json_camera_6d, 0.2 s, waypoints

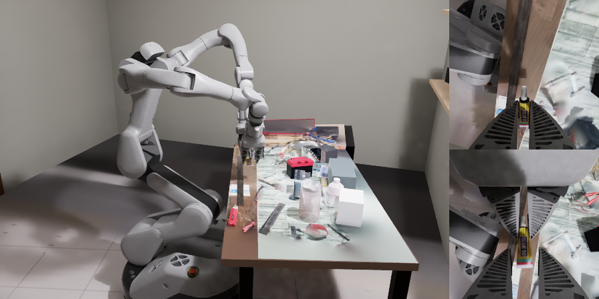R 118 52 1900, -6 71 71, 99 -5 13, 54. L 110 39 1944, 5 100 4, 99 -5 14, 19. Camera 815, 0 -94 -34
{"right": {"position": [0.118, 0.052, 1.900], "rotation": [-0.132, -0.705, 0.696, 0.990, -0.054, 0.134], "gripper": 0.054}, "left": {"position": [0.110, 0.039, 1.944], "rotation": [-0.141, -0.036, 0.989, 0.989, -0.051, 0.139], "gripper": 0.019}}

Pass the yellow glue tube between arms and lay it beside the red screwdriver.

{"right": {"position": [0.117, 0.056, 1.904], "rotation": [-0.133, -0.701, 0.701, 0.989, -0.051, 0.136], "gripper": 0.014}, "left": {"position": [0.110, 0.039, 1.944], "rotation": [-0.141, -0.034, 0.989, 0.989, -0.050, 0.139], "gripper": 0.000}}
